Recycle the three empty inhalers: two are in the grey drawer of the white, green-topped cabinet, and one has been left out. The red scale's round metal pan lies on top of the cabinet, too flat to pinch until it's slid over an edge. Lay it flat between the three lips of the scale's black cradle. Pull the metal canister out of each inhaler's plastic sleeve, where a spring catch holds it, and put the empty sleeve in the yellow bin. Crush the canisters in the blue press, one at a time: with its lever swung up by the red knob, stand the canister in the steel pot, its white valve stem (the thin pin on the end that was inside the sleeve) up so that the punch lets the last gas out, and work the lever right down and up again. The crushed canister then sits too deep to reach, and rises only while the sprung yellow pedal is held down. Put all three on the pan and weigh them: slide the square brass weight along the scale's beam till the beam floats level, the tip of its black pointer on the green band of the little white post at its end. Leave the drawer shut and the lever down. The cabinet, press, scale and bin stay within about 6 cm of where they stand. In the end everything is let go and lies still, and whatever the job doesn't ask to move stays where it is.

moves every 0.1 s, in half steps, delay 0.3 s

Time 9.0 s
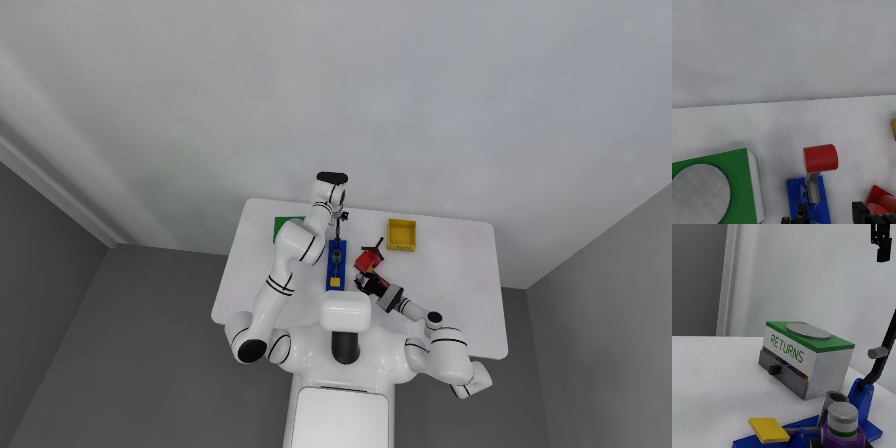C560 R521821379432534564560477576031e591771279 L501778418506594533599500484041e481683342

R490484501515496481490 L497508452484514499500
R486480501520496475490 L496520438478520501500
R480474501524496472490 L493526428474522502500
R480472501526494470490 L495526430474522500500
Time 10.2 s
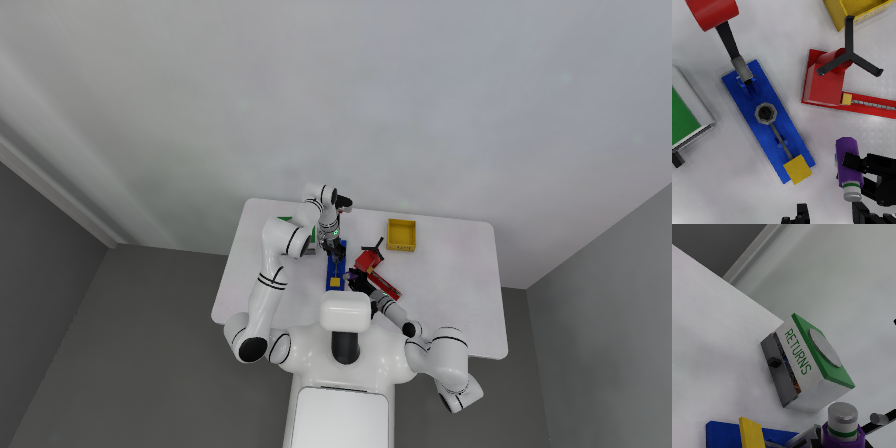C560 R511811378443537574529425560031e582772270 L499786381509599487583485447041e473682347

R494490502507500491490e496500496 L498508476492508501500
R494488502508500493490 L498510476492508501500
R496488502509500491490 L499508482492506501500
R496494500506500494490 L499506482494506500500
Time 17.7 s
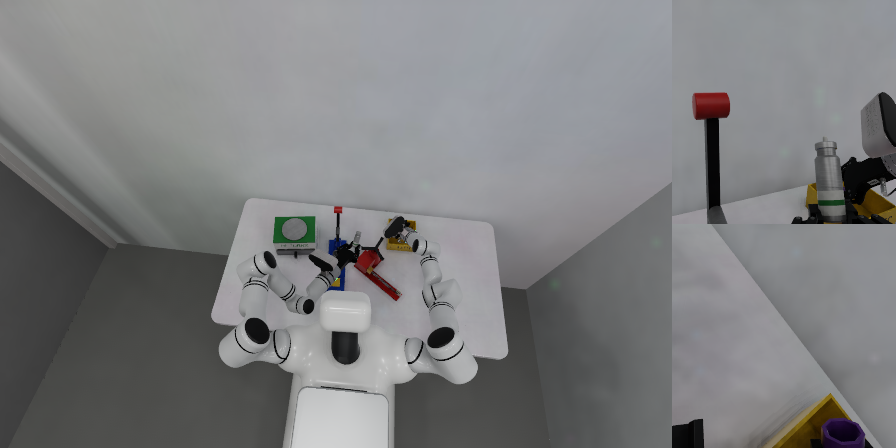C560 R567835444491572569565452559031e576755337 L520802405556524579582489445021e444740355

L509504507511496491490
L509504507511498491490
L509504507512498493490
L506504502508498495490
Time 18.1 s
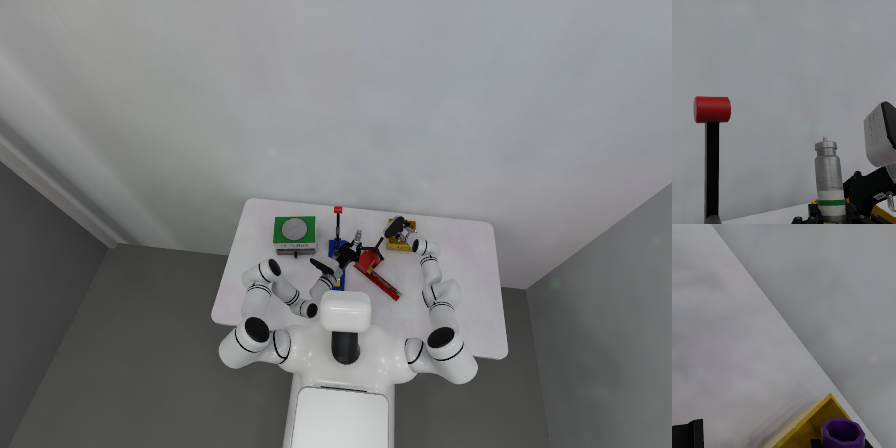C560 R567835444491572569565452559031e576755337 L521802407555515582583489446021e447747351

L504504496
L502502496
hold
hold
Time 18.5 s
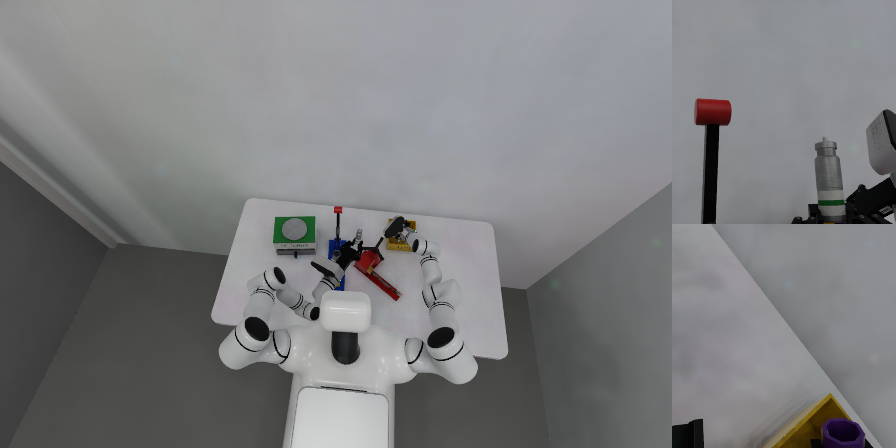C560 R567835444491572569565452559031e576755337 L523802409555508583584489446021e449752348

R500500500500502500514
R500500500500502500511
R498498500500498500508
hold
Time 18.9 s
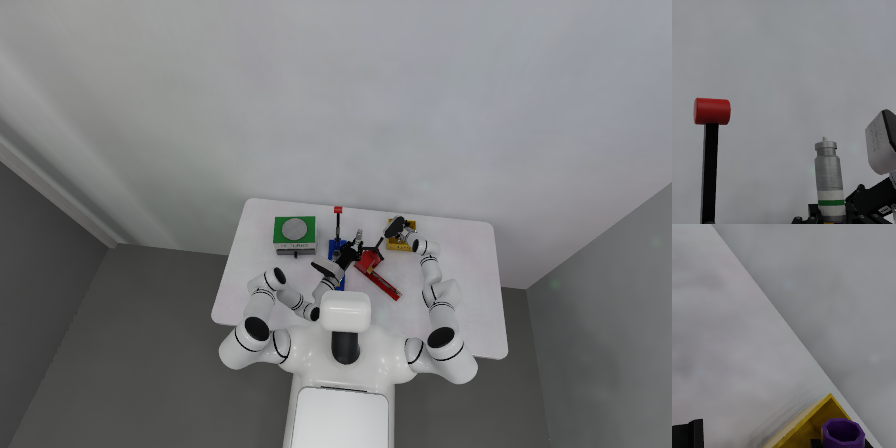C560 R567835444491572569566453558032e576755337 L523802408555507583584489446021e450752348

R504500498
hold
R501474488
R500446476
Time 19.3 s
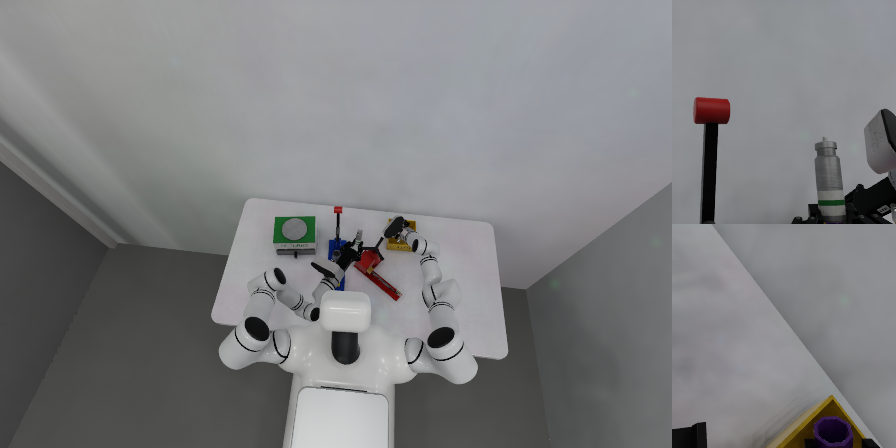C560 R567834444490572569566453559041e577756336 L523802408555507583584489446021e450753348

R504434470500498500500
R508464475
R490468477494500506500
R472458468489502517500
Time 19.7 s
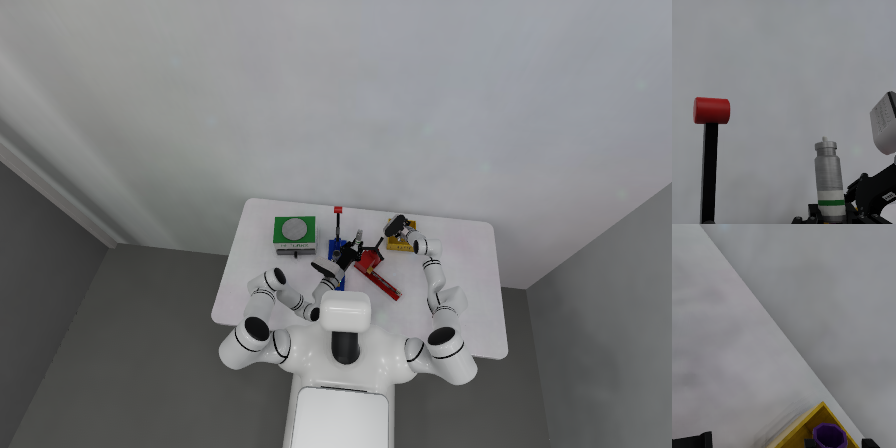C560 R566827441490572569567454559041e581759332 L523802408555507583584489446021e450753347

R466446470489502519500
R466452466487502519500
R460452467487500521500
R462454471489500521500 Le488506495
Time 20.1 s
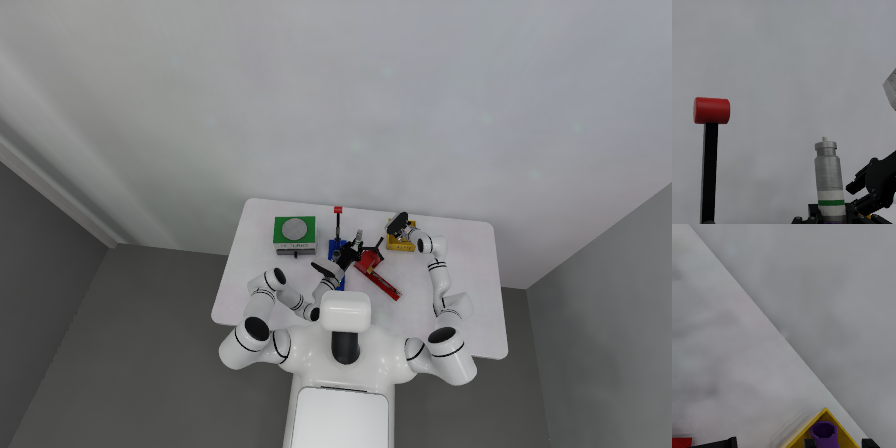C560 R563819435484575565570462560041e585760329 L523802408555507583584489446021e450753347

R462454471489502521500 Le488506495
R458452469488502523500 L496502502
R460454471487500521500
R462454471487500519500
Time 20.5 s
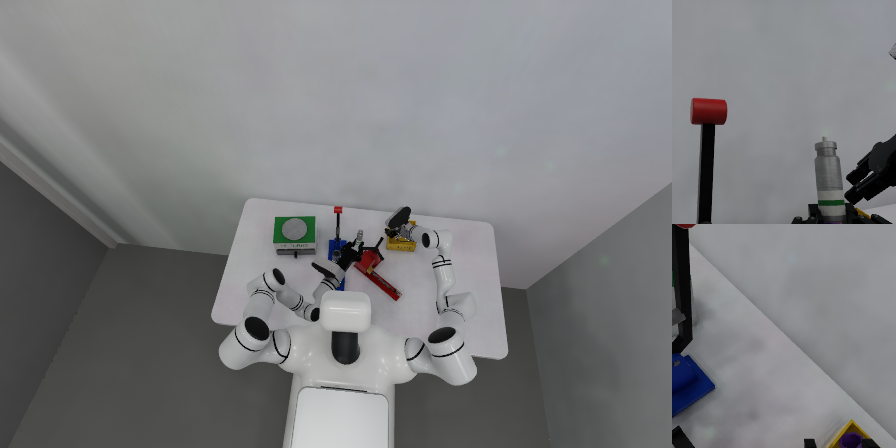C560 R555810428474577558576479562041e587758330 L523802408555507583583488446021e449753347

R458452467487500521500
R458454471489500521500
R460456469489502521500
R456454465487502521500
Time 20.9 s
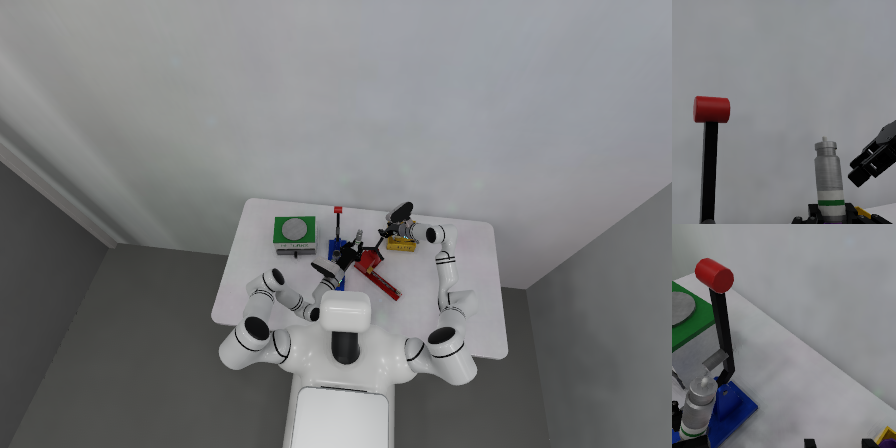C560 R546801421462578550578498562041e587756331 L523803408555507583584488446021e448753347

R458458467489500521500
R454462469489498521500
R450464465488500523500
R450466465487500521500 Le490506495
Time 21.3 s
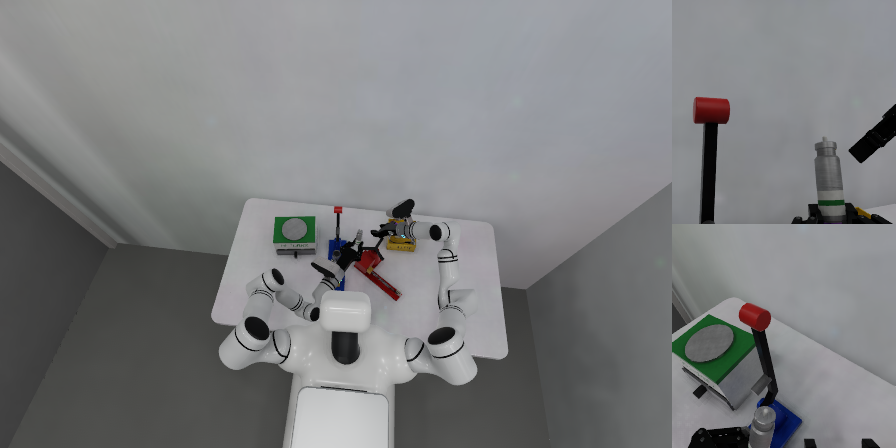C560 R537790414450575544578518560041e587755333 L523802408555507583584489446021e448754347

R453502491493500511500 Le490506495
R451532513
R457540515
R467530512
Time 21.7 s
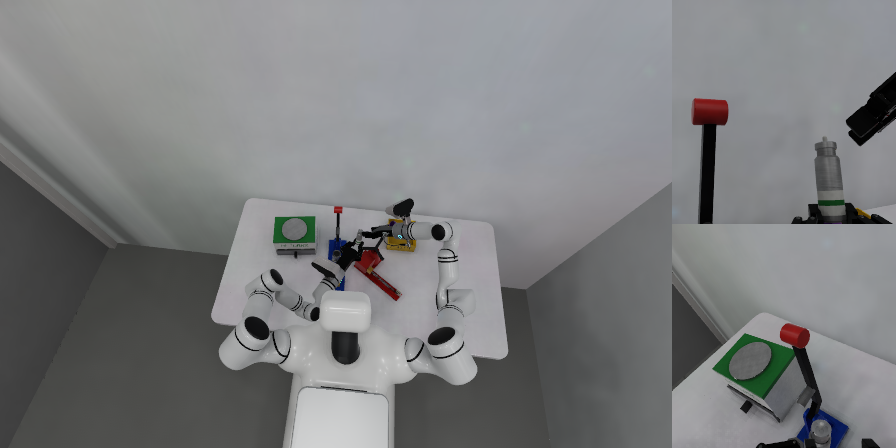C560 R528786409441571539576532557041e585756333 L523802408555507583583489446021e447754346

R484514507500498502469
R494504500500498502469
R498498500500500502481
R500498502500500500489
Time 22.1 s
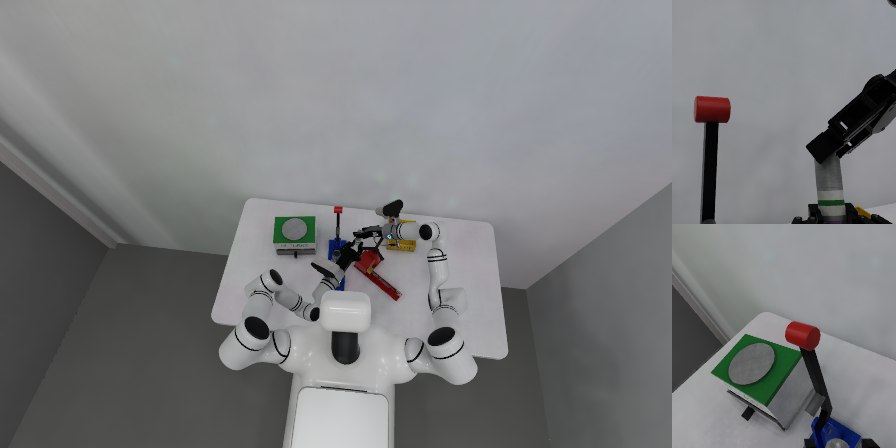C560 R521792412440571538575533557030e580757334 L523802408555507583583489446021e447754346

R500498502502500500489
R500498502502500500489
L500500500500500500519
L500502500500500500519
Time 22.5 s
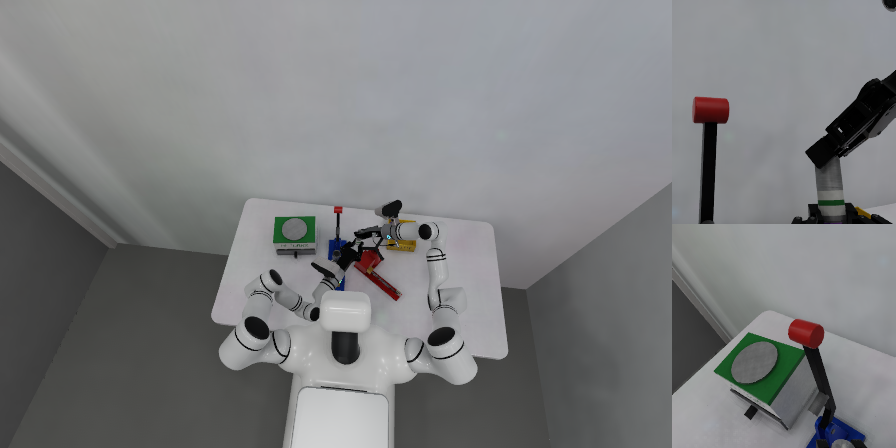C560 R521792412439570537574534558021e580757334 L523802408555507583583489446021e447754346

L500502500500500500514
hold
hold
hold
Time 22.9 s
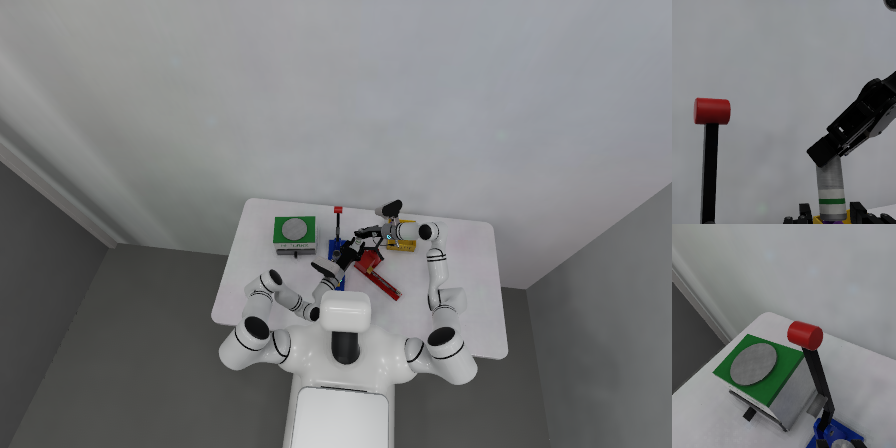C560 R521792412440570538575533558021e580757334 L523802408555507584584489446037e447754346

hold
L486502473
L470504448498502500500
L462506438496502502500
L470502466
R482516497503498492490 L480518465496504504500
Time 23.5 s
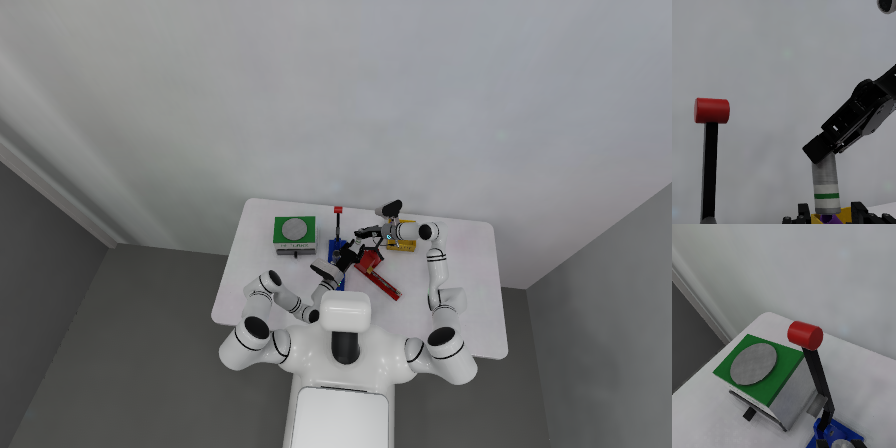C560 R521792412440570538575533558021e580757334 L521803404555507583583489446039e446755346

R462532497507496485490 L481534453495510508500
R447538494509494483490 L480542445493512509500
R464524496507498489490 L486526467496506506500
R462526497507496489490e492504499 L474520468493508511500
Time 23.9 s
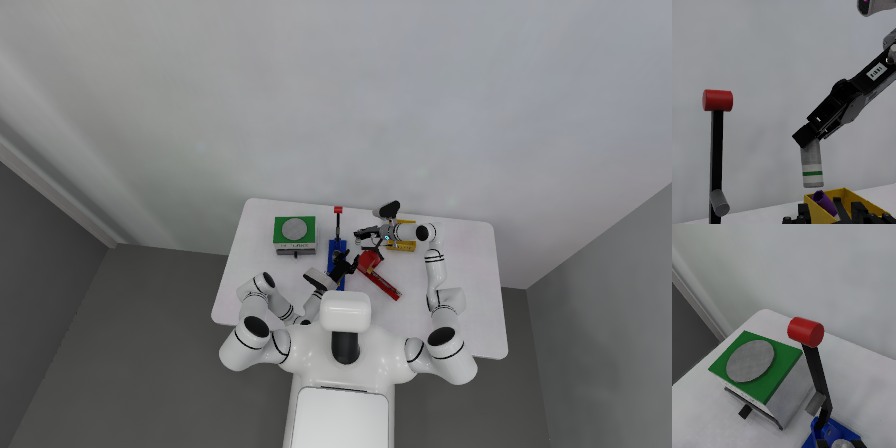C560 R519795412442572539576529559021e579758333 L517806394558511581582490443039e441756345

R454538499509496483490e488500503 L459522459487512515500
R452542497509494481490 L451524461487512517500
R452538497511494483490 L444506476489510519500
R452542497509496483490 L433492486487508521500
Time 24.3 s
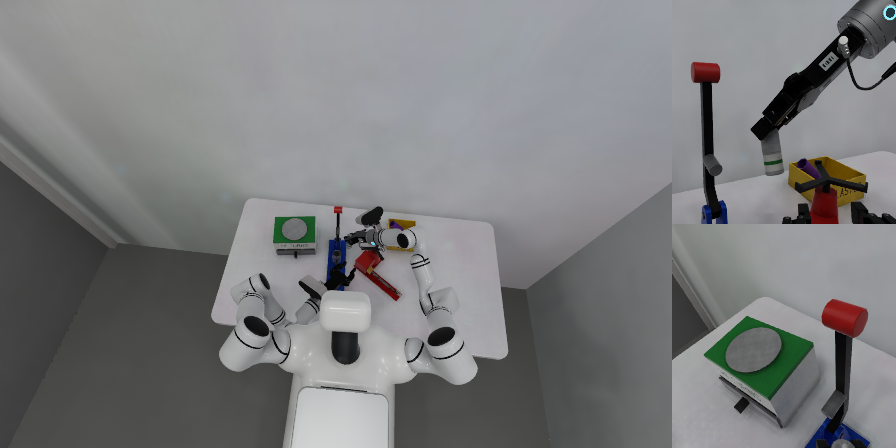C560 R509803411450576542576516562021e573760333 L511813384563522574577492437039e435753345

R452542495509496485490e479494509 L427486495487506521500
R468534496505496492490e499490510 L427490491487508521500
R492528503504498496490 L429492489487508521500
R502524504 L437492492489508519500
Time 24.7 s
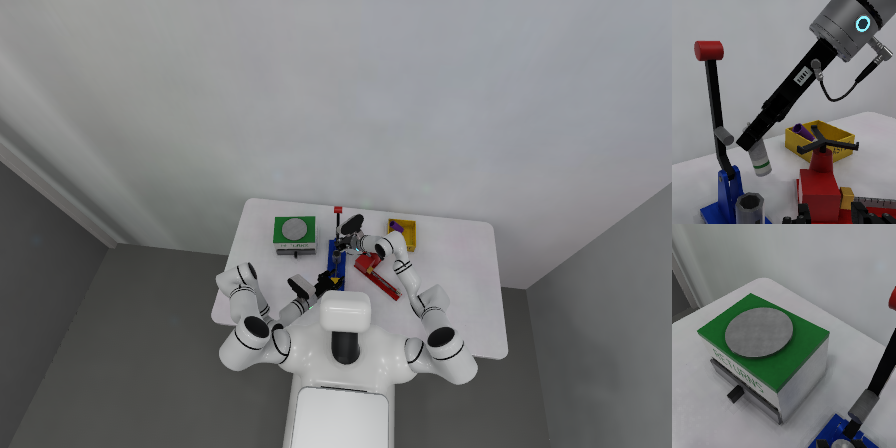C560 R501811411457578545576504565021e568761333 L501814378564536567574495433039e428744350

R498516500 L464492498495504510500
R498506500e517484515 L470492498497504508500
Re521480519 L469496492493504509500
R506496506 L468496498495504508500
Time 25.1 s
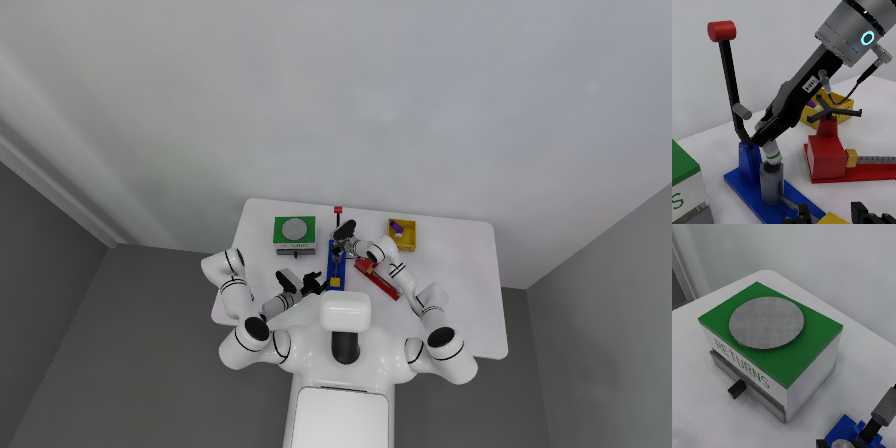C560 R498816410459579546575500566021e568760333 L488813376562550560570498429039e422729354

R504498504 L476494498497504508500
L480496497496502506500
Re513484513 L484494499498502504500
Re515482515 L484496499498502504500
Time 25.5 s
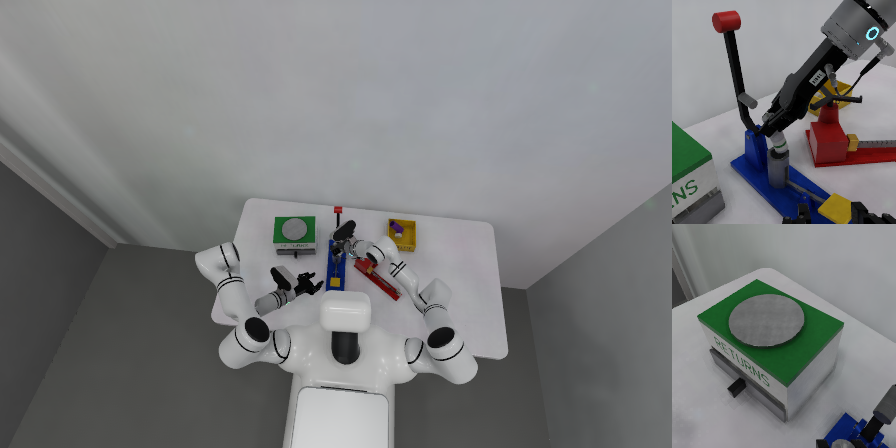C560 R498816410459579546575500566021e570758335 L482813374561556556568498427039e421722354

R504496504 L486496497498502504500
L486496497496502506500
L488498499
L492496503
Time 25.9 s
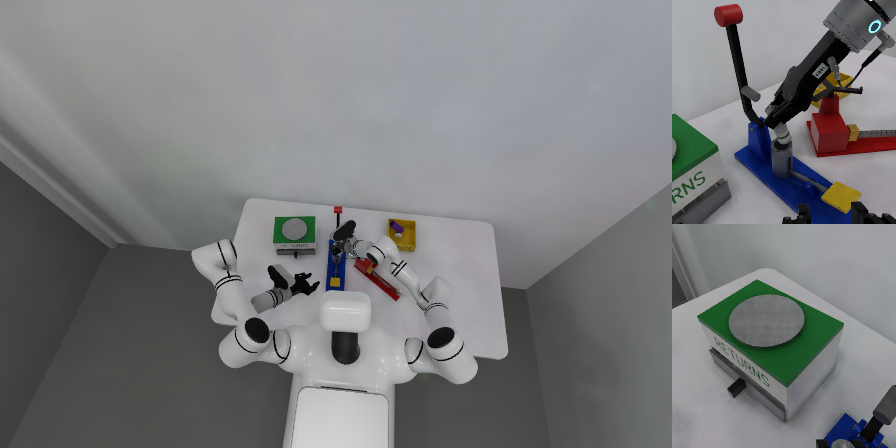C560 R498816411459579546575500566021e572757336 L479813373560560554567499426039e420718354

Re507488510
Re505488510
hold
hold
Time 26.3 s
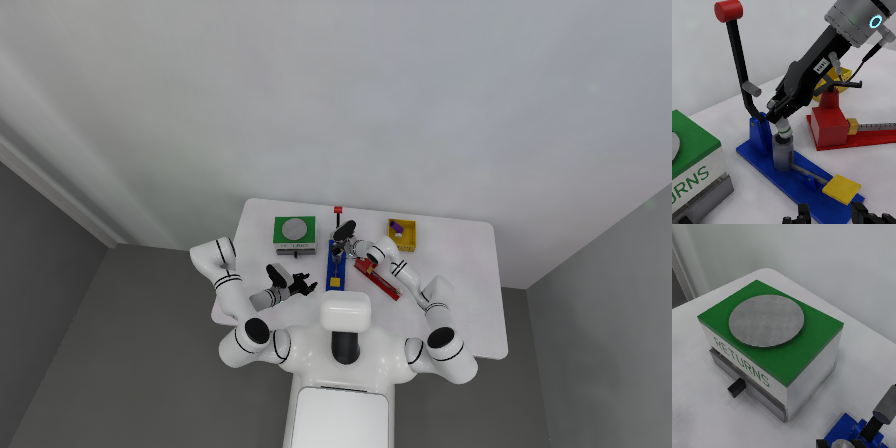C560 R498816410459579546575500566021e572757336 L477812373559562552567499425039e420716354

hold
hold
hold
hold
hold
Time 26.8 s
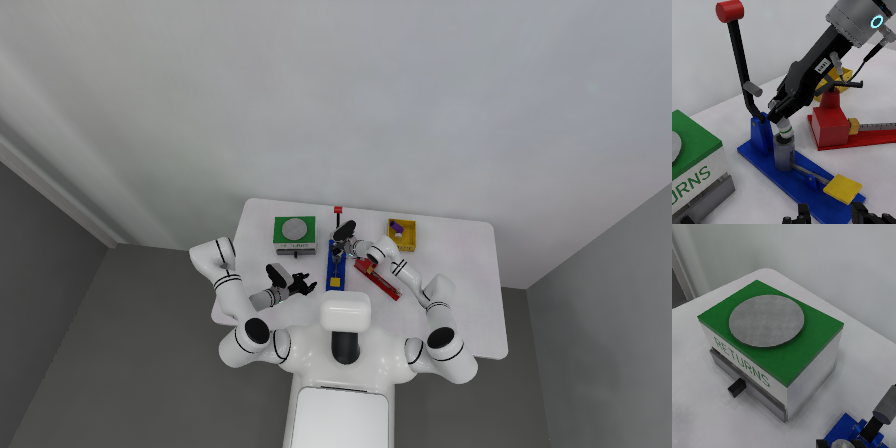C560 R498816410459579546575500566021e573756337 L477812373559562552567500426039e420715354

R498508502
R496516504500500502490
R496516504
R494512502502500504490
R498508498511500509490
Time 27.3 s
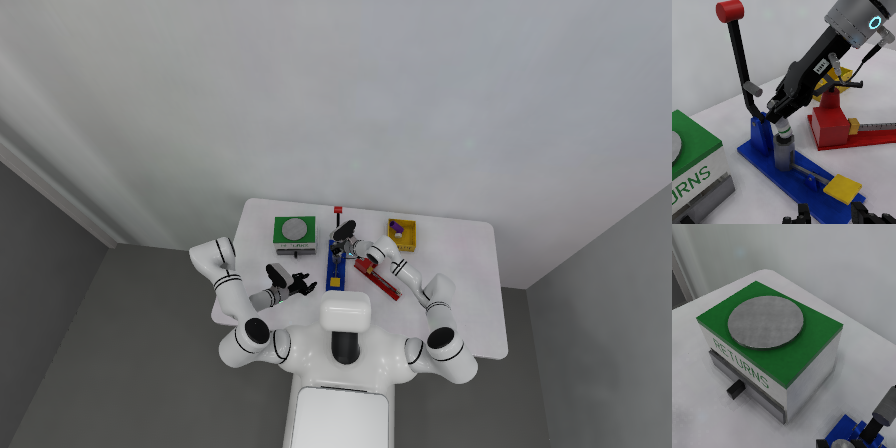C560 R498817411459578547575500566021e573756337 L477812373559562552567500426039e420715354

R506510494515500513490e538526465
R509514489517500517490e545530453
R515518485519500517490
R517526483517502517490
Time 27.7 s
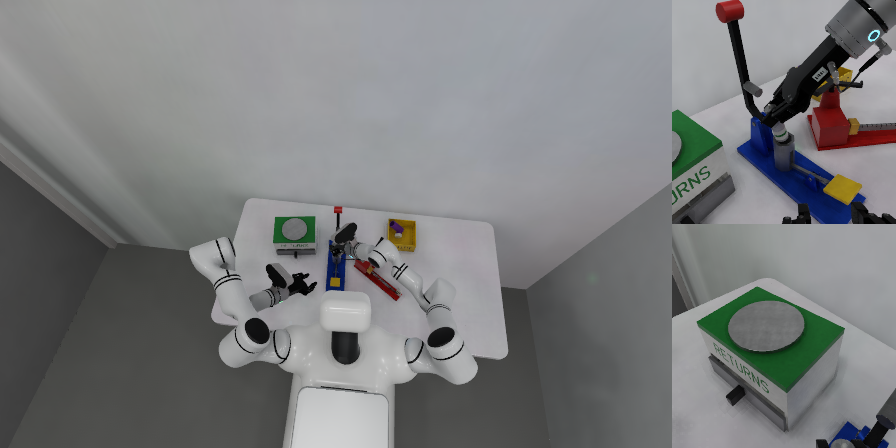C560 R497818412455573551575500566022e575759333 L477812373559562552567500425039e420715354

R517532483513502513490
R515532485504502506490
R511532489
R506524496
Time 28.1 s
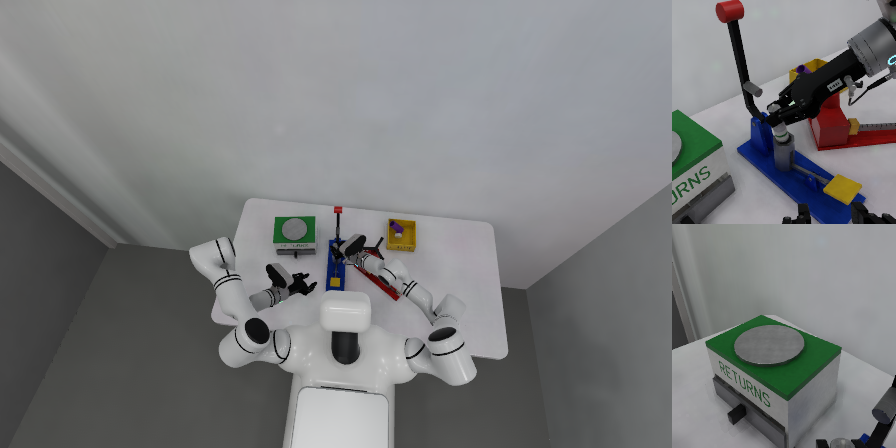C560 R498819410445556562575500567022e582765323 L477812373559562552567500425039e420715354

R506522496e502496506
R506522496e503494508
R506524496
R506522498
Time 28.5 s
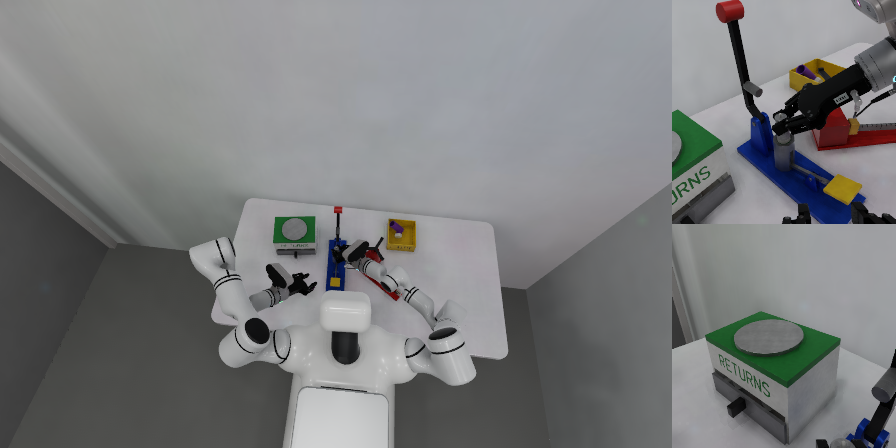C560 R499822409445555562575501566022e583767320 L477812373559562552567500425039e420715354

R506516498
R504512496
R504510496
R504510496
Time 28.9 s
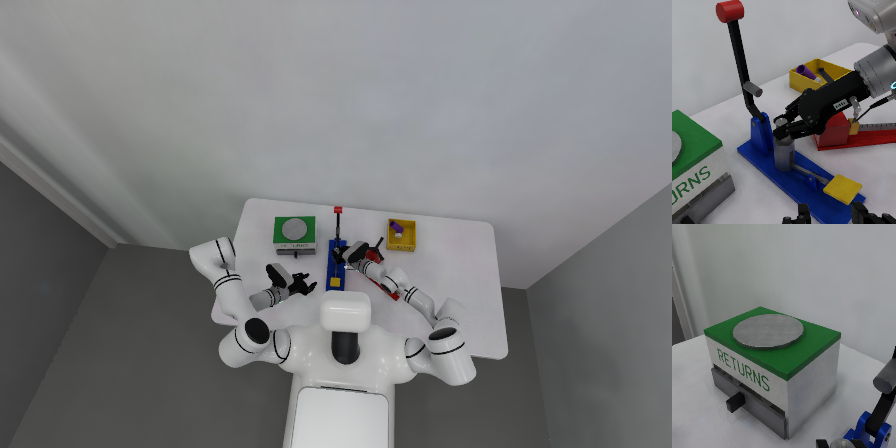C560 R499824409445555562575501566022e583766321 L477812373559562552567500425039e420715354

R506510498
R506510498
R504508498
R504508498
R504508498
R504508498
R504506498
R504506498
R504506498
R504506498
R504506498
R504506498
R504506498
R504506498
R504504498
R504504498
R504504500
R504504500
R502504500
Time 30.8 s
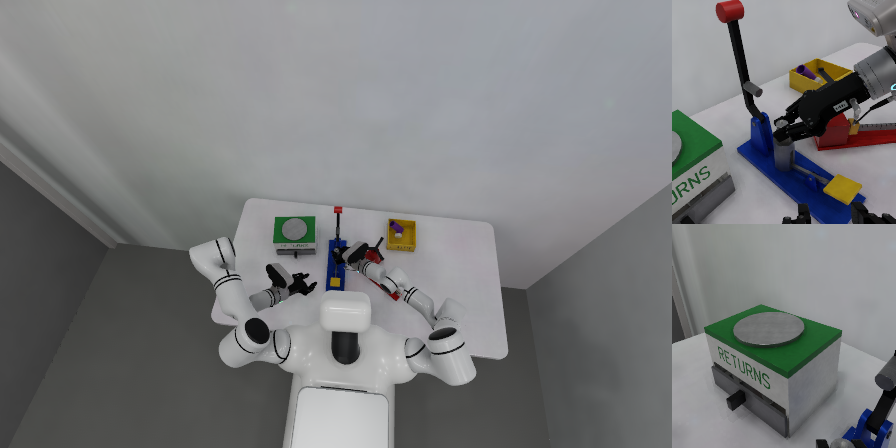C560 R499825409445556562575501566022e583766321 L477812373559562552567500425039e420715354

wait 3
R502502500500500500515 L512486523494492502511
R502502500500500500515 L521470547490482505511
R498492504500500502511 L528460556492482505506
R494488504 L525464550490482507500
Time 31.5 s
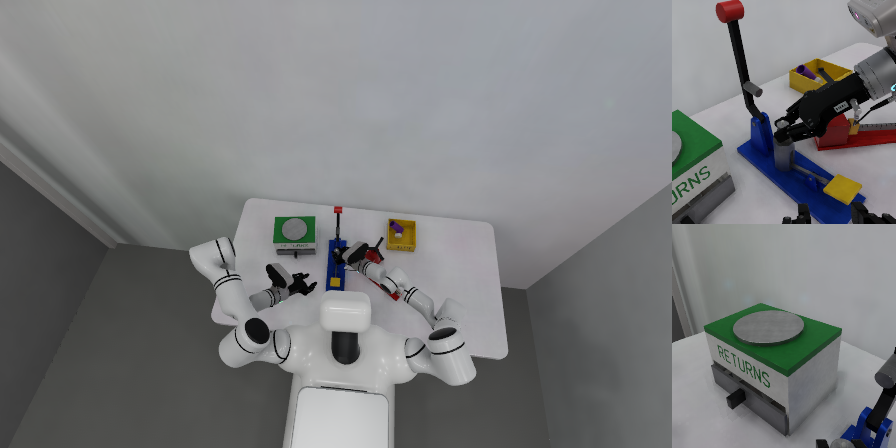C560 R500827408445557561575501566024e583766321 L477812374556564552569498427043e422712355

R494492502 L526462554490482507500
R496494500 L528462552492484505500
R515482483 L526462552490482505500
R536472466500504500500 L528460556490480507500
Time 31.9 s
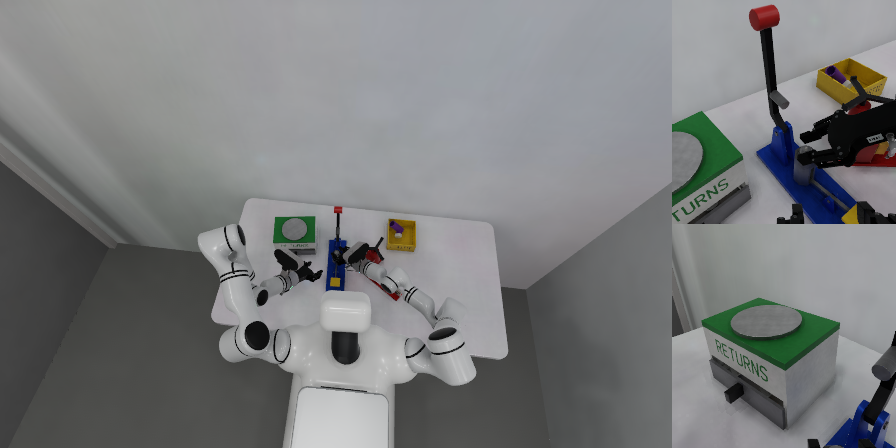C560 R500826409445557561575501566035e583766321 L482806384547569554578496437049e431700357

R546474465500506498500 L528458556494484506500
R552486462500514498500 L530460554492484505500
R560490462500520500500 L530462556488480505500
R554498462496520500500 L532460554492482505500
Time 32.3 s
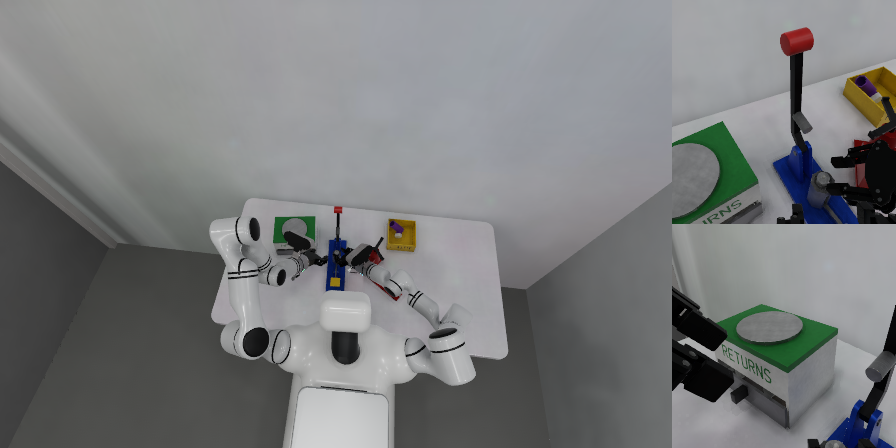C560 R503822404446557562576501565035e587768315 L486799394536575555586495449049e443685354

R554498464498522500500 L531462548490484505500
R556494462500524500500 L529464550488482507500
R554498464498522500500 L534462552492484505500
R552498462496522502500 L535466546490484505500
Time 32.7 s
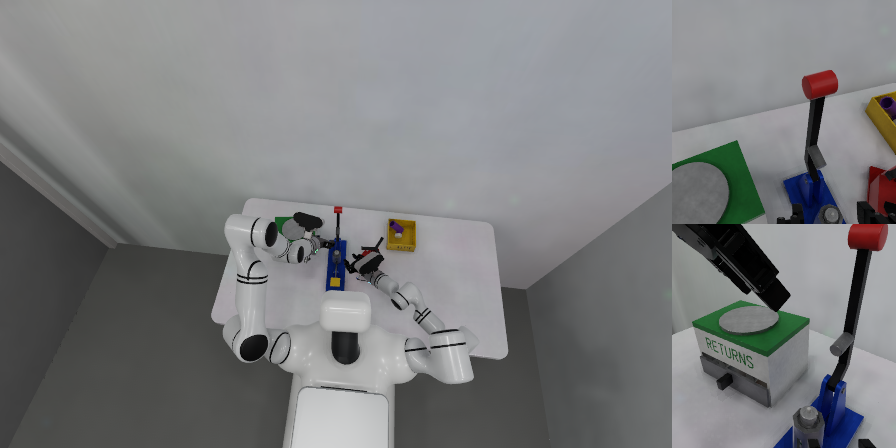C560 R514820397454557568583500556035e588772300 L491791405526581553593495463049e457675347

R555498460498524500500 L531468548488482507500
R552498462498522500500 L533468546490486507500
R554498462498522500500e488490437 L533476544488486507500
R556498462498522500500e488486439 L529480546488484507500
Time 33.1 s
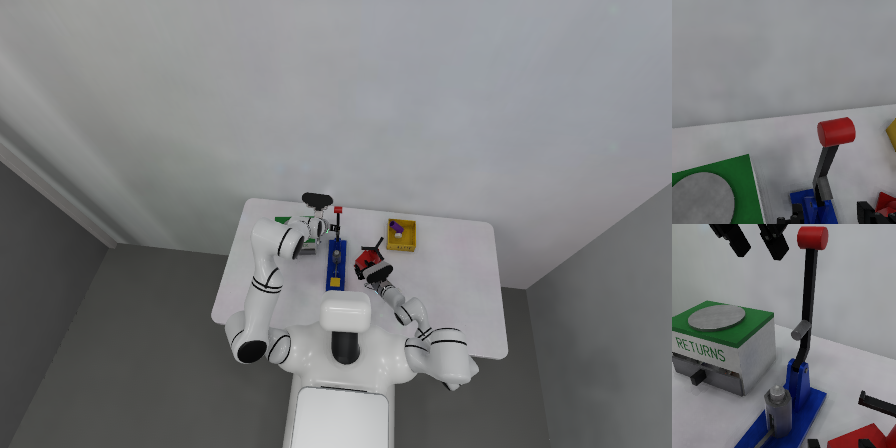C560 R526818390466557575591500541035e584774283 L495784416515586549597496478049e472673340

R552500464498520498500 L527484542490486507500
R531500478498512500500 L511500519492494507500
R507498491 L503524510494500504500
L499534510
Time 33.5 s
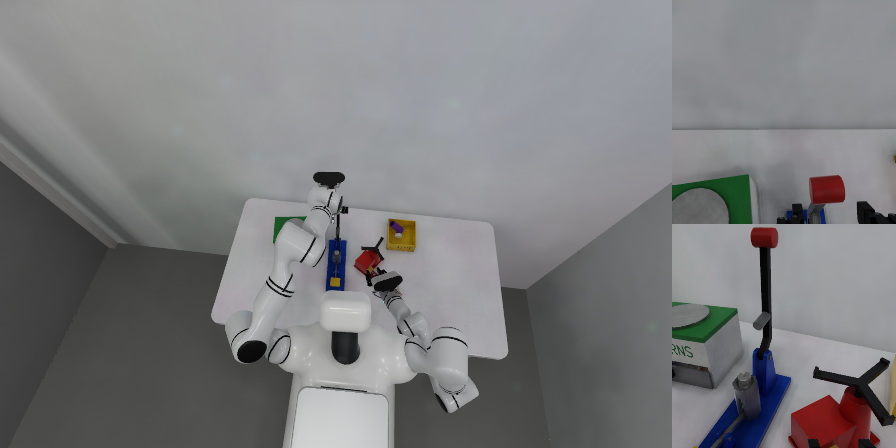C560 R538818382480558579597499525035e580772270 L502776428505589544600498493049e482684342

Re519498509 L499534512
Re523498510 L501528508
L500522506
L500518506
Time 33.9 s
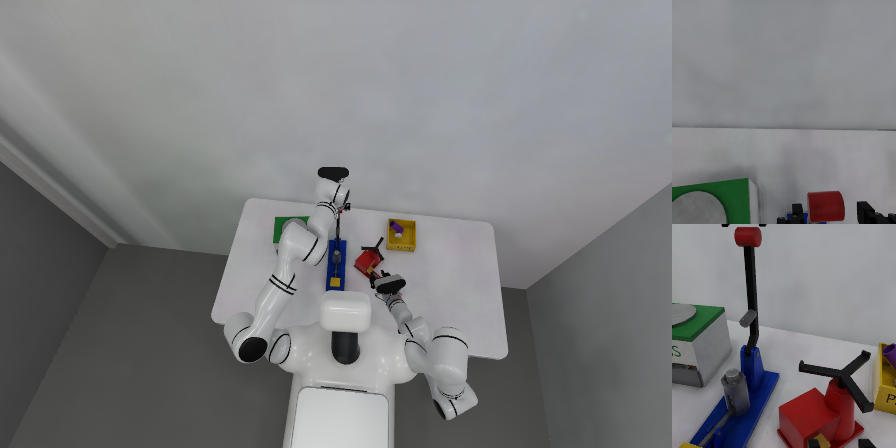C560 R539817381481558579597500523035e579772267 L502779431503590543600500493049e482691346

L500518504
L500518504
Re521498511 L500518504
Re523498512 L498516504
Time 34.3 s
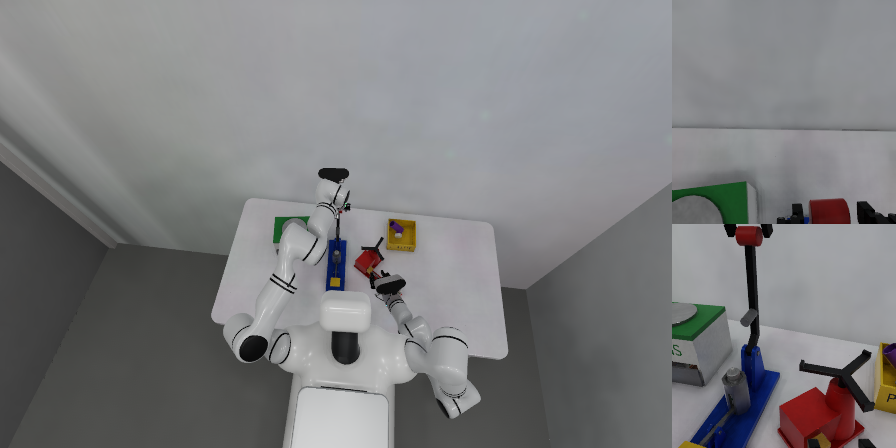C560 R539817381481558579597500524035e581771268 L503783432503591542600500493049e482695348

L500510502
L500504500
L500504498
L500504498
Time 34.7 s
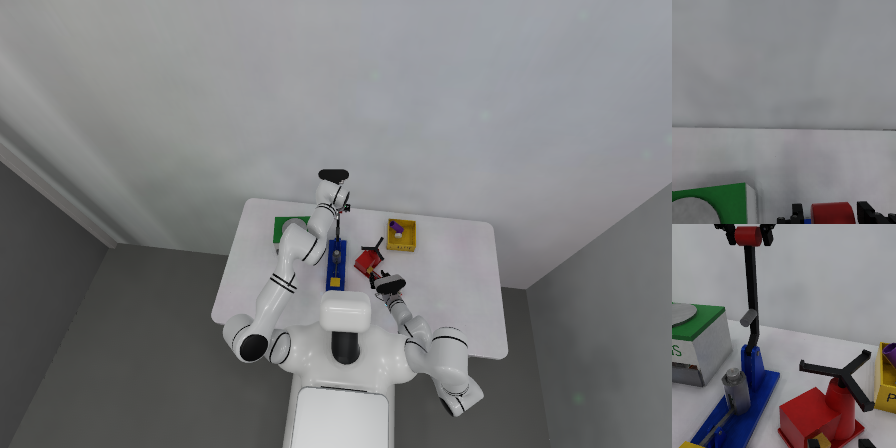C560 R539817381481558579597500524035e583771269 L503785433503591542600500493049e481698349

hold
hold
hold
hold
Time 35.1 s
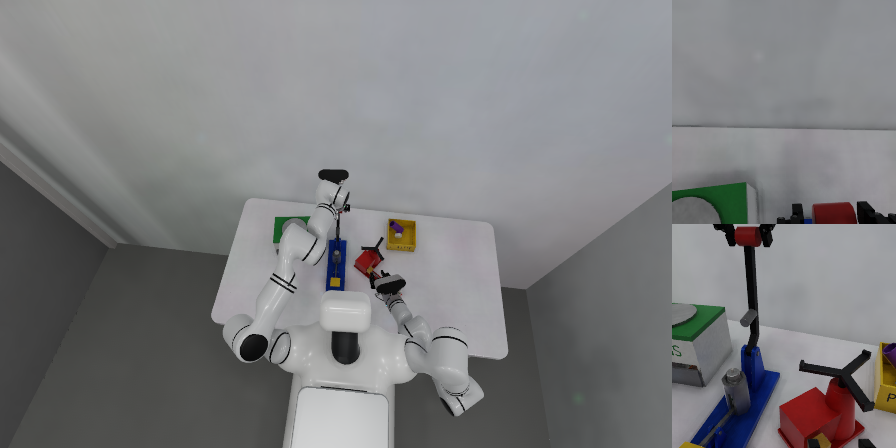C560 R539817381481558579597500523035e584771269 L502785433503591542600500493049e481698349

L502502500500498500477
L500500500500498500477
L500500500500500500487
L500500500500500500495
